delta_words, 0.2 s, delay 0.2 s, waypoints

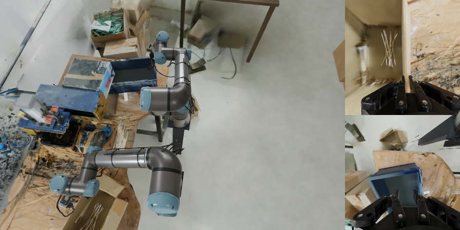R -161 1247 1026, -35 94 4, -12 0 -99, 45. L -488 1277 158, 0 100 -1, -92 0 40, 14. Camera 1449, 0 89 45, 100 0 0

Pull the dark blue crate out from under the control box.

R right 170 up 10 away 70 tipnear 1 cw 16 tipright 1 close 1 L right 20 up 30 away 20 close 14
